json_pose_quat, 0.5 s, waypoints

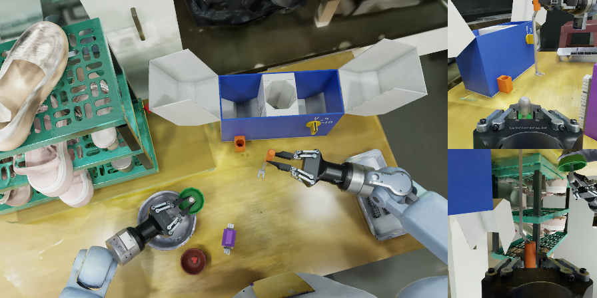R 370 -100 263, 47 88 7, -88 47 0, 18. L 344 119 111, 38 -85 -37, -92 -36 -12, 20. Camera 170 71 1178, 26 -7 -96, -26 -97 0
{"right": {"position": [0.370, -0.100, 0.263], "rotation": [0.628, -0.350, 0.584, 0.377], "gripper": 0.018}, "left": {"position": [0.344, 0.119, 0.111], "rotation": [0.275, 0.663, -0.494, 0.491], "gripper": 0.020}}

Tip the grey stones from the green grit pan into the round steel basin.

{"right": {"gripper": 0.000}, "left": {"position": [0.372, 0.065, 0.114], "rotation": [0.344, 0.641, -0.513, 0.456], "gripper": 0.000}}
